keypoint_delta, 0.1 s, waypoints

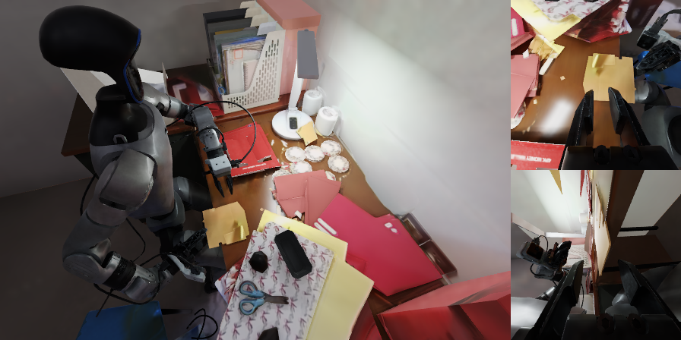R -150 641 238, 66 9 74, -10 99 -3, 47. L -86 566 339, 26 70 -67, -93 -1 -37, 18. Camera 647, 0 80 60, 100 0 0

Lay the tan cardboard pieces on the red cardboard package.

R500499501501505499502496499 L504490505505501504497501501
